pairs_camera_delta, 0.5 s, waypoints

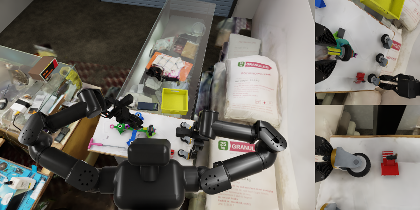R 198 302 1088, -12 78 61, 13 -60 79, 10. L -98 116 1073, 69 49 53, 7 69 -72, 26. Camera 1091, 3 -55 -84

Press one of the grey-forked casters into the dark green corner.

R: position x=-7 y=-20 z=-17 rotation rx=+0.2 ry=-0.4 rz=+0.0 grip=-10 | L: position x=+1 y=-5 z=-1 rotation rx=-0.1 ry=+0.1 rz=+0.2 grip=+1
